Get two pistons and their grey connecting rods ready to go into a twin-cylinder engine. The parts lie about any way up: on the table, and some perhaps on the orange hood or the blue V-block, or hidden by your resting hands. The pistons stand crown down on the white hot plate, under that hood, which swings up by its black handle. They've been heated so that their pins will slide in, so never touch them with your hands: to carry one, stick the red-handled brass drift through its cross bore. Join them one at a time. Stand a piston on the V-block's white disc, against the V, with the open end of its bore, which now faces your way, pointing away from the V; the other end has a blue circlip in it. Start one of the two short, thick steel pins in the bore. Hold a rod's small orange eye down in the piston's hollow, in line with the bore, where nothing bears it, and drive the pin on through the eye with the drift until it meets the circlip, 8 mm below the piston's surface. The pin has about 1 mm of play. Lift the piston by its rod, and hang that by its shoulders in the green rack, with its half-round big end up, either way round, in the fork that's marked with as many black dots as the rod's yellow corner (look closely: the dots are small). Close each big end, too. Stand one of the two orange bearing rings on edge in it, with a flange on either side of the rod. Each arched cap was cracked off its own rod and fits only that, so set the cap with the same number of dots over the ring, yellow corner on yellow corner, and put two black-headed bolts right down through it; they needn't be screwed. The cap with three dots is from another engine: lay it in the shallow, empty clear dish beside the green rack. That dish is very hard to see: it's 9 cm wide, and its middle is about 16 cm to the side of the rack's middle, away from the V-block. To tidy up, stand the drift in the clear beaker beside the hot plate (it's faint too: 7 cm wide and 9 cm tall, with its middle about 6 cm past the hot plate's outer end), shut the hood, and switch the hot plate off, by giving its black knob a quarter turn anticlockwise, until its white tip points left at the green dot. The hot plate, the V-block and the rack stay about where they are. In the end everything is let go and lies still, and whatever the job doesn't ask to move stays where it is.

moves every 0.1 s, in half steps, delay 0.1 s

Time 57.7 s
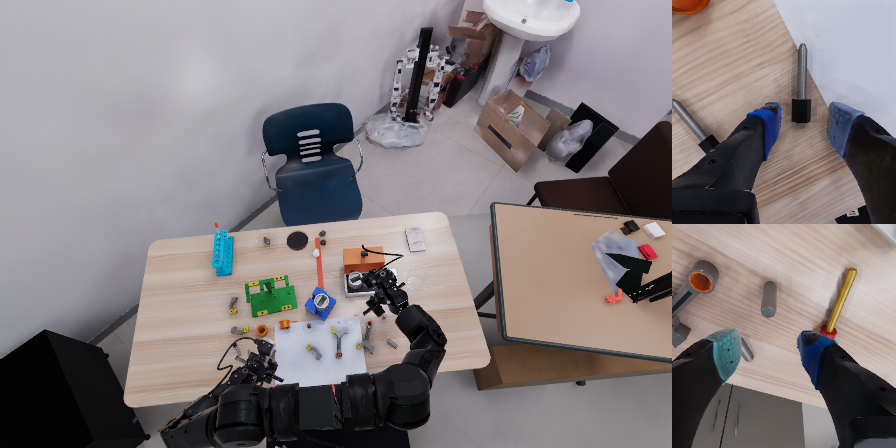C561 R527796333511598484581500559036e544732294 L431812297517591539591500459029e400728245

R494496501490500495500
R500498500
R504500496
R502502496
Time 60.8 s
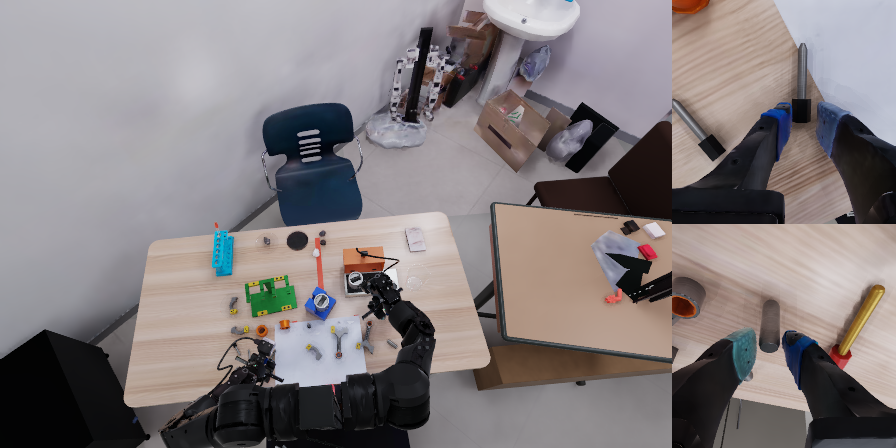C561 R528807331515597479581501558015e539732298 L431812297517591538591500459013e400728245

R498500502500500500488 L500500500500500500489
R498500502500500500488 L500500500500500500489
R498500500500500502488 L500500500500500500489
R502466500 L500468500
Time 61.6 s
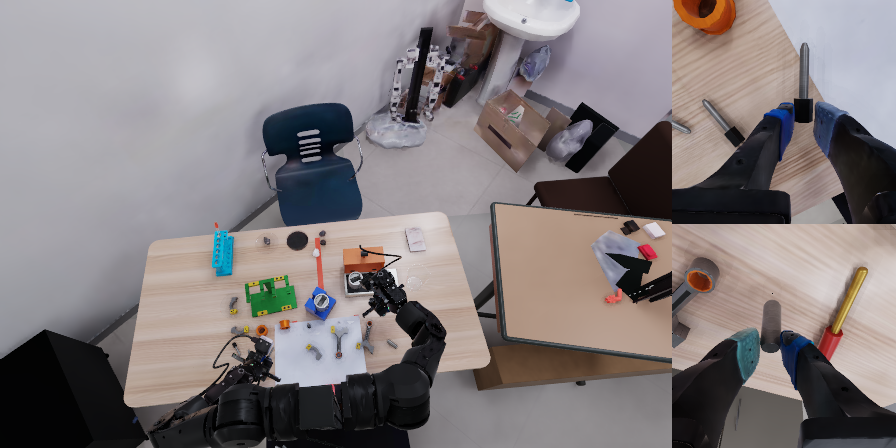C561 R527799332510598485580501560013e546730296 L431804298518588543589504454012e396722244

R472500496524492526490e543490470 L498500498522528504490
R472498500526492528490e541488469 L494504497522526506490
R476500496524490526490 L496504500522526504490
R473502492522492526490 L500502502524526504490
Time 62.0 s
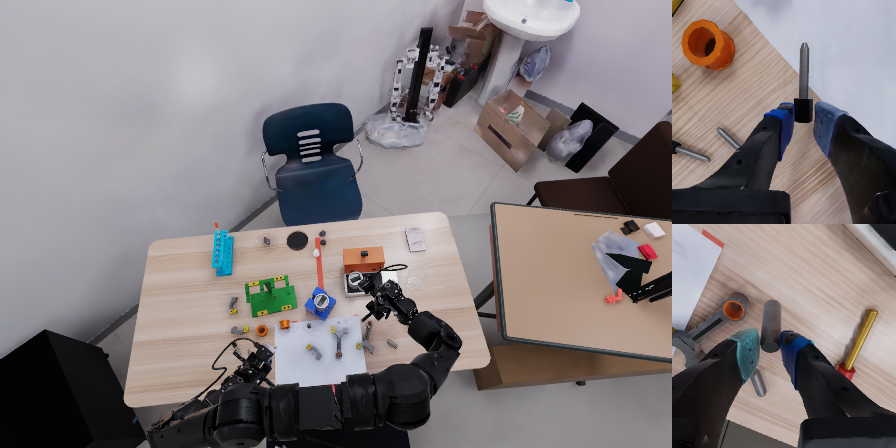C561 R520799333490599504576506565013e554729289 L431803299526580554577516439012e395721244

R472498496524492526490 L500502504524526504490
R474498498524492526490 L500502504522528504490
R474500498524494526490 L500502504520528504490
R476500498524494526490 L499502506520528504490
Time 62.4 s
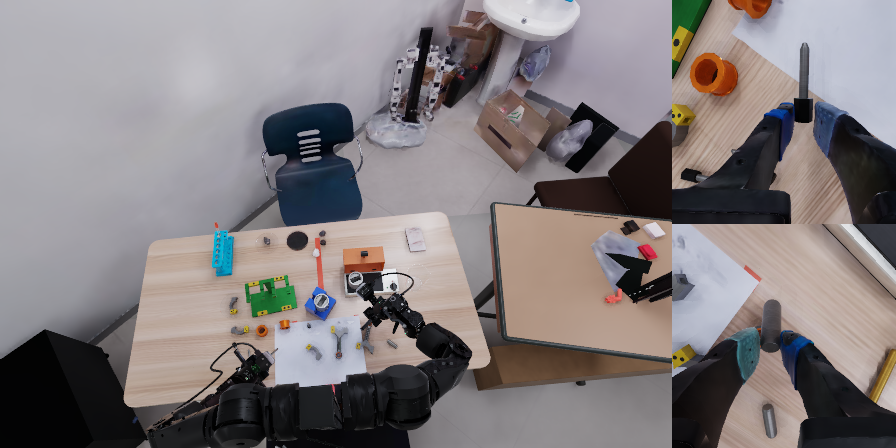C561 R513799332469593519571509570013e558729283 L431803300536572560563529428012e395721244

R478500496524494526490 L499502508518530504490
R476502496524494526490 L499502508514532505490
R470502495522492526490 L499500510514532505490
R474504496522492526490 L499498510512532503490
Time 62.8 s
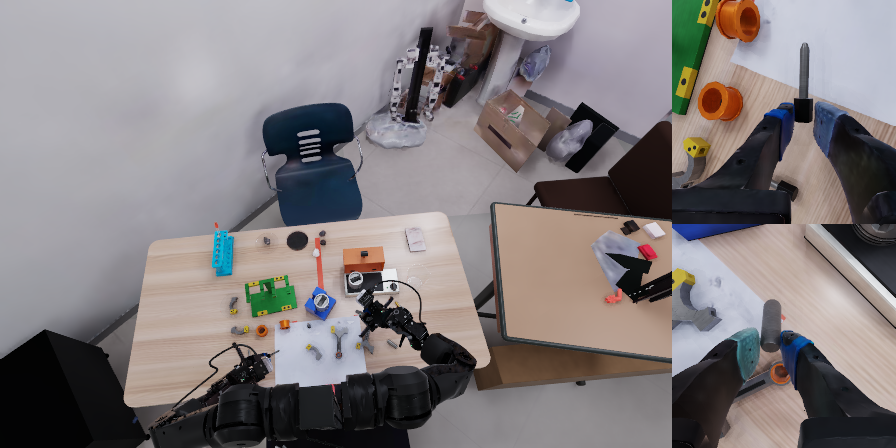C561 R507799332449580534564509576013e560729278 L431804300547566558543540419012e396722246

R476504496524494526490 L499500508512534505490
R476506494522494526490 L497500510512534505490
R474506494522494526490 L499500510512534505490
R476508496522494524490 L499500512509532507490
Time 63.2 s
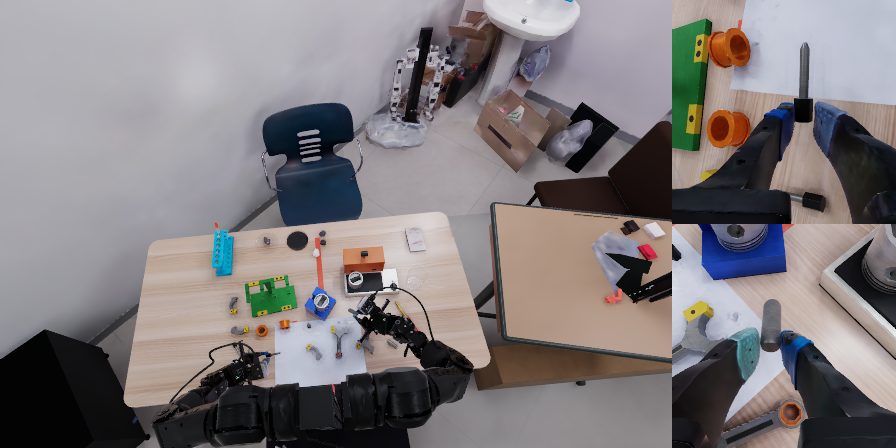C561 R501798333433560544559507581013e558732275 L431804301559564549520548414012e396723249

R476508494522494524490 L499500512507532507490
R476506498522494524490 L499498512505534507490
R476506498522494524490 L499498510503534508490
R474512504518494520490 L499498512499532510490
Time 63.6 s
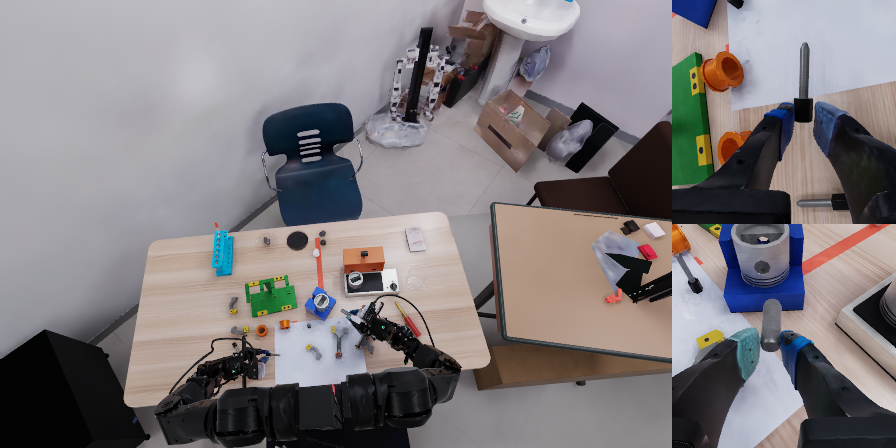C561 R494798332421537549553503584013e552737276 L431804302567566536495551414012e396724254

R471514513515496515490 L501498512497534512490
R472512520507498507490 L501498514499534512490
R474512520 L501496514499532510490
R482506519 L501498512495532512490
